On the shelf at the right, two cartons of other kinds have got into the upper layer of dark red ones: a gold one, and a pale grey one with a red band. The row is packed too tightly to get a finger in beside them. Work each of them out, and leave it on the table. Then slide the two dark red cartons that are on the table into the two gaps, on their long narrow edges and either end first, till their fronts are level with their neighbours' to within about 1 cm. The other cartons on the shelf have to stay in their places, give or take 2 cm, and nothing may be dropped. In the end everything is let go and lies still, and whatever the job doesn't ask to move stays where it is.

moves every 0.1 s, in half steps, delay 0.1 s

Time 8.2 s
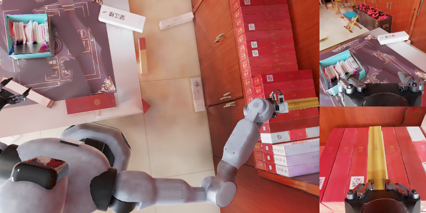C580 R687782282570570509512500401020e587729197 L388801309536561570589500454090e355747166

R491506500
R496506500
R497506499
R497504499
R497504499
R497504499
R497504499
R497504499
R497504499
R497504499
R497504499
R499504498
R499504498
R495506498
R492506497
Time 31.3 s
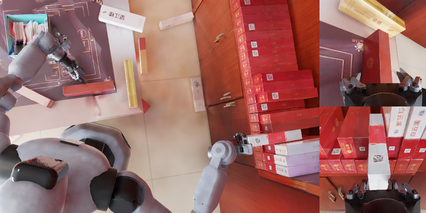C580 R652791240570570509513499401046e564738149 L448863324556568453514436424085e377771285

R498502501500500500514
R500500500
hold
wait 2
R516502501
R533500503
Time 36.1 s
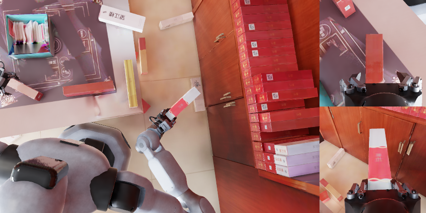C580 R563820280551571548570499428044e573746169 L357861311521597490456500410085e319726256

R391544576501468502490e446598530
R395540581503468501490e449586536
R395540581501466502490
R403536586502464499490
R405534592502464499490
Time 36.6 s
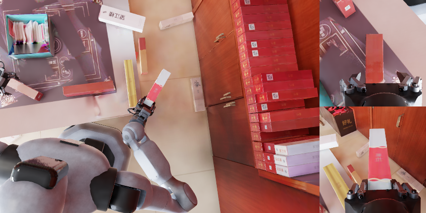C580 R535832300533571562588499453044e562768179 L357861311521597490456500410085e319726256

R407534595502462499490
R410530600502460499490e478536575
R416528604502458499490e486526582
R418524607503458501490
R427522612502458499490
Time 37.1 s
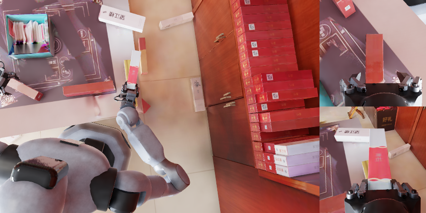C580 R510841324507571570599500489044e557776198 L357861311521597490456500410085e319726256

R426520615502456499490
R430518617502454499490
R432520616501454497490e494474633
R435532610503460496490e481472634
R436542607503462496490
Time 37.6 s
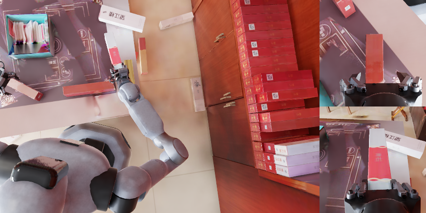C580 R489848351478571567595501531044e554775226 L357861311521597490456500410085e319726256

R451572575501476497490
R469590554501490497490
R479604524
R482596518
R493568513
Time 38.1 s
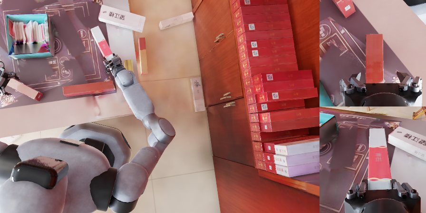C580 R477868365468571563589500546044e541775246 L357861311521597490456500410085e319726256

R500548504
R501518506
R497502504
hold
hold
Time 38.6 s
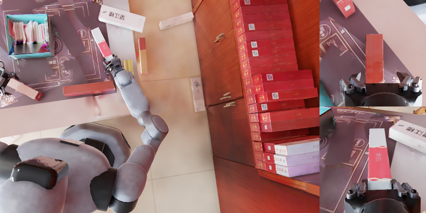C580 R477876367468571563589500546044e535776249 L357861311521597490456500410085e319726256

R500502500500500500540
R500502500500500500540
R498500501500500500533
R496498500500500500514
R496498502
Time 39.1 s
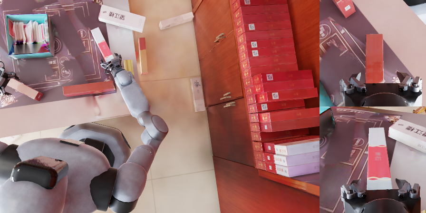C580 R477876367468571563589499545084e535776249 L357861311521597490456500410085e319726256

hold
hold
hold
R505482493
R509466486
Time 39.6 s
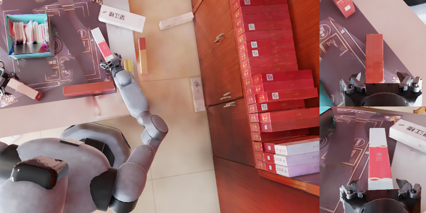C580 R476876366468571563589499546085e536776248 L357861311521597490456500410085e319726256

R513434473501498502500
R513410460501494502500
R500426448502476499500
R483454441499458498500
R486480438497452495500
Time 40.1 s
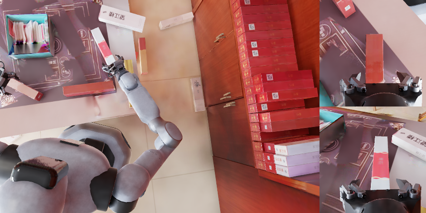C580 R478861357461571558583499556085e550771242 L357861311521597490456500410085e319726256

R494486445499452494500
R490490442497452495500
R493492443497454495500
R496492444499454494500e514474513
R498494445499454494500e509478513
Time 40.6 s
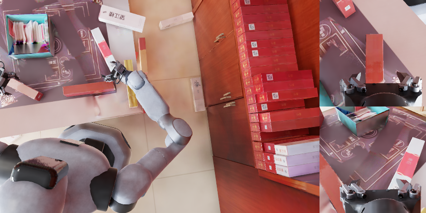C580 R474857341443574535550498586085e559761246 L357861311521597490456500410085e319726256

R497492445497454495500
R498492447497454495500
R495492446497454495500
R491492444497454495500
R487502448498458496500
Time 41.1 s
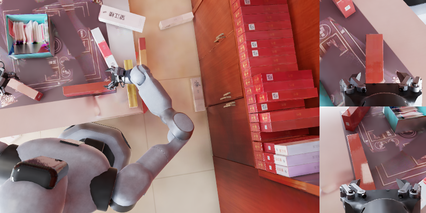C580 R472855325437577507509499600085e559755252 L357861311521597490456500410085e319726256

R482512453498460496500
R480528470498478496500
R479534490501494497500e473526505
R490526494e485522497
R494508496
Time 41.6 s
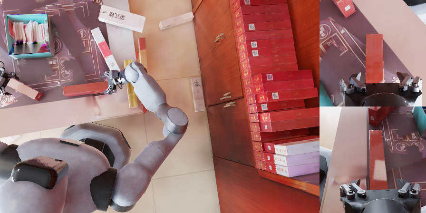C580 R468860317439579493487499599085e554756257 L357861311521597490456500410085e319726256

hold
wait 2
R488514502
R473530500500498500500
R461554495
R461570493
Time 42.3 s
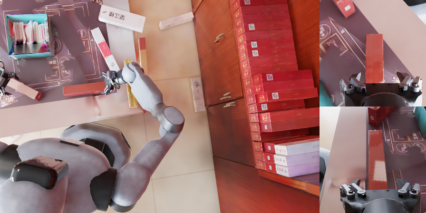C580 R464864318439579492486499599085e550758258 L357861311521597490456500410085e319726256

R471566492
R480554492
R494530496
R501512497
R503502501
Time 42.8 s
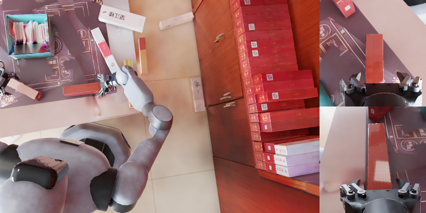C580 R457876316439579492486499599085e540764259 L357861311521597490456500410085e319726256

hold
hold
hold
R500502500500500500460 L486504512
R500500500500500500460 L471510522
R500500500500500500460 L442520544501502502500
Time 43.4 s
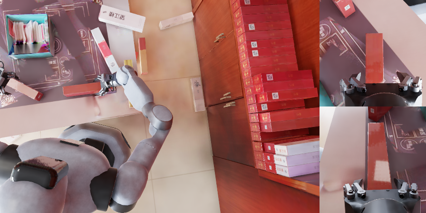C580 R457876316439579492486499599065e541764259 L356862312521597490455500410085e320728256

R502500499500500500476 L420526559501504502500
R502480499500500500485 L430542552
R500458500500500500485 L449556537
R499418503501500502486 L481556515
R496388502 L495548503
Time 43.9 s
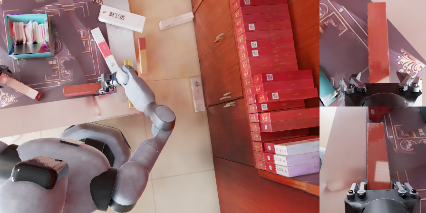C580 R459871316440580492487500599046e545762258 L343872322520597490453501412085e325739260

R512392498505520504490 L498524501
R526410493505538506490e590488413 L500508500
R541442479505544506490e581504391 L496498502
R536454482508546507490
R536458479506548508490
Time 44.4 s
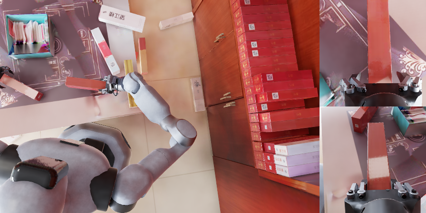C580 R467852316439579513516496599046e564757242 L343876322520597490454500411085e328743261

R539460480505548506490
R540460482507548505490
R538460483507548505490
R539462480505548506490
R540462482508548507490
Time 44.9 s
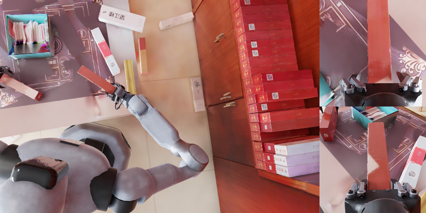C580 R480844313451575544559491580046e574757216 L343876322520597490454500411085e327743261

R543462482507548505490
R542464481505548506490
R542460485507548505490
R544462484507548505490
R542462485507548505490
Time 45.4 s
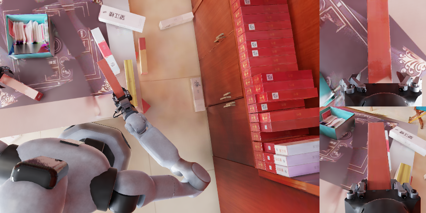C580 R494836309475570566589490545046e574758198 L343876322520597490454500411085e327743261

R544464484507548505490
R543462487507550505490
R541462488507550505490
R541462488510548506490
R543464487508548507490
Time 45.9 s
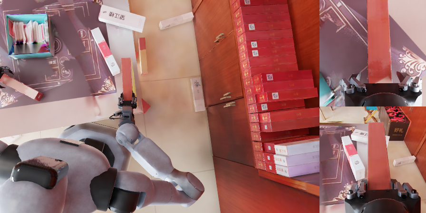C580 R508828306507566575600490499046e568763188 L343876322520597490454500411085e327743261

R550466483507550505490
R553462484507550505490
R563462474505550506490
R572458470505550506490e442536462
R586454458505550506490e442528449
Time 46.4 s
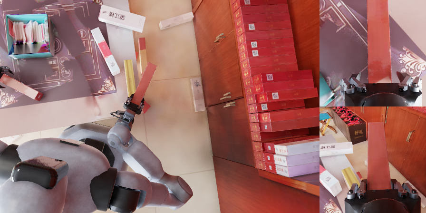C580 R524819300538563568589495455046e558772182 L343876322520597490454500411085e327743261

R598454445504552507490
R610454439502546508490
R609452437502540508490e464498440
R615450431500538504490e454496429
R610458425500536509490
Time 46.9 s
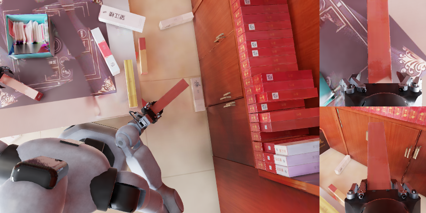C580 R550809284558566548564500423046e549774169 L343876322520597490454500411085e327743261

R614454428499530507490
R615452427498526505490e480474443
R617452426497524504490e469480444
R614458421498526505490
R618454423499526503490
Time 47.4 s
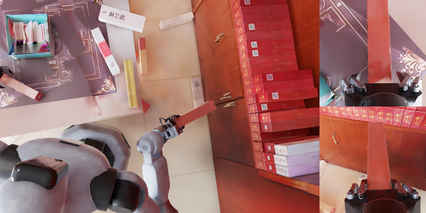C580 R577801265562573530542501409046e544768155 L343876322520597490454500411085e327743261

R618454423497524504490
R619458421496524505490e529446469
R621456420497526504490e541436470
R622460426496524502490
R619466434497522504490
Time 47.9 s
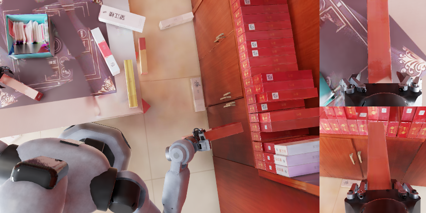C580 R605792245561578515523501403046e548757148 L343876322520597490454500411085e327743261

R618478457497516504490e546444494
R615484479498510501490e559428497
R590494492
R566500497
R535500502e521466498
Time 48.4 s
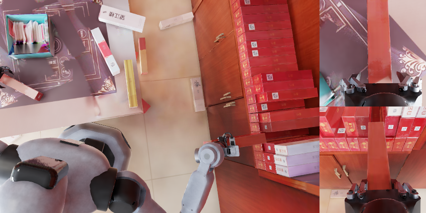C580 R630789238560579508514499401046e556747147 L343876322520597490454500411085e327743261

R514496502e512470494
R504496498
R503496501
R503496501
R504496503
R501496502
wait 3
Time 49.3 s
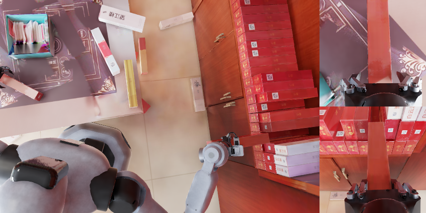C580 R633788238561579508513499401046e559743147 L343876322520597490454500411085e327743261

hold
R513500500 L500500500500502500460
R526500498 L500500500500502500460
R530500498e518456495 L501500502500500500460
R527498500e521446493 L501500502500500500478
R523500497 L501486502500500500485
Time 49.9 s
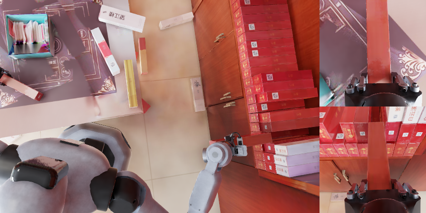C580 R637788239561579508514500401046e561740147 L342876322520597490453500412048e327743261

R521502496 L501472502500500500485
R512502498e510470497 L501450502502500499485
R504502500e511464495 L501436502
R503500496 L501444502
L505458502
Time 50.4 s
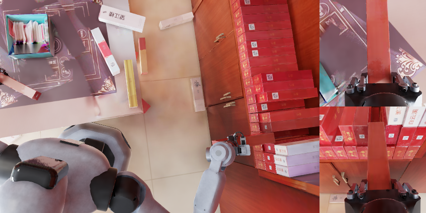C580 R640788239561579508514499401046e564732147 L342866322520598490454501411048e324736259

L506480499
Re503488496 L503492501
Re503488496
hold
hold
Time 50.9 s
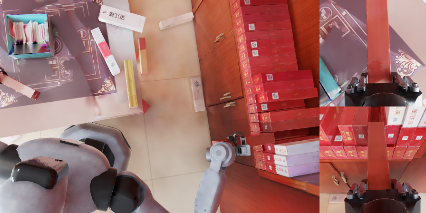C580 R640788239561579508513499401046e564731147 L343863322520597490453501412048e322733259

hold
hold
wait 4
R516500501
R535502502
R559502501
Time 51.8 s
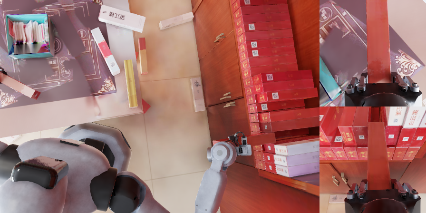C580 R641788239561579508514499401046e565730147 L343862322520597490453501412048e322733259

R575502502
R582502503e530470527
R582504503e532464531
R581504501
R581504501
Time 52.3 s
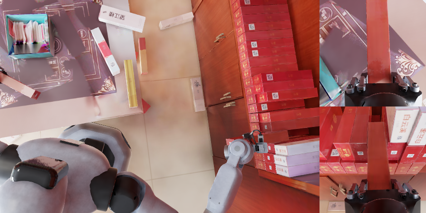C580 R660789242561579509514500401046e572724155 L343862322520597490453501412048e322733259

R576506504
R573504503
R559506501
R547506503
R522506500
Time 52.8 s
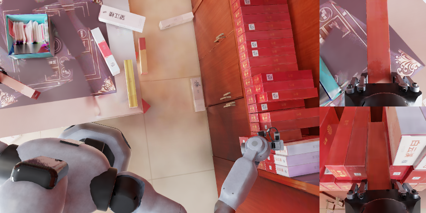C580 R677790244561579508514500401046e579719163 L343862322520597490453501412048e322733259

R507502496
hold
hold
R501502497500500500517
R501502497500500500517
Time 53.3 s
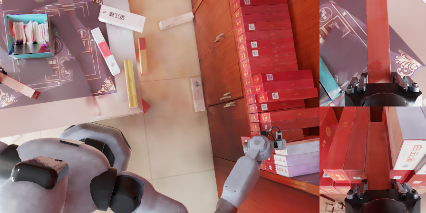C580 R679790244561579508514499401048e580718165 L343862322520597490453501412048e322733259

R501502497500500500513
hold
hold
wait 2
R480504497501500497500
R463504494500500496500
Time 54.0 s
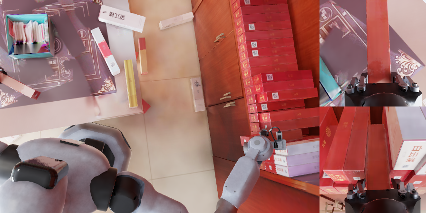C580 R679790243561579508513500401062e579719164 L343862322520597490453501412048e322733259

R426508496501500493500
R402506497502498490500
R385512496502496490500
R386508498503496489500
R411508501501496493500
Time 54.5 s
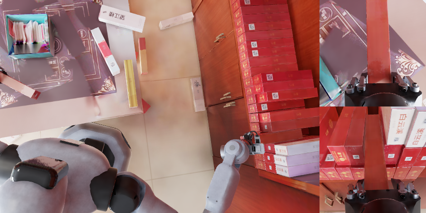C580 R660792240568573508512499401062e571724153 L343862322520597490453501412048e322733259

R436508502500498496500
R468502503
R485504501
hold
hold
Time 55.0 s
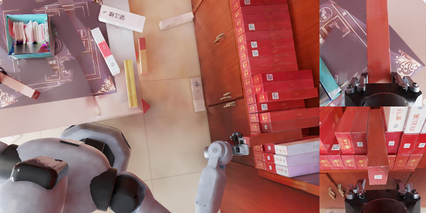C580 R649793240570571509513499401062e566726148 L343862322520597490453501412048e322733259

hold
R500500500500500500460
R500500500500500500460
R500500500500500500470
R500500500500500500490
hold
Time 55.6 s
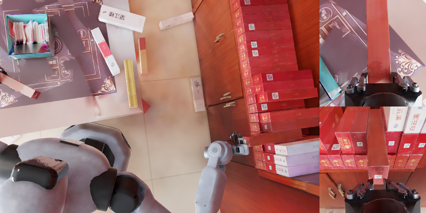C580 R649793240570571509513499401023e567726148 L343862322520597490453501412048e322733259

hold
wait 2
R513500503
R527500504
R547500507
R560500507
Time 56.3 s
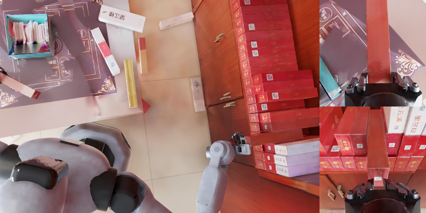C580 R652793240570571509513499401022e568725149 L343862322520597490453501412048e322733259

R580500506
R594500508
R598498506
R592498504
R568500501
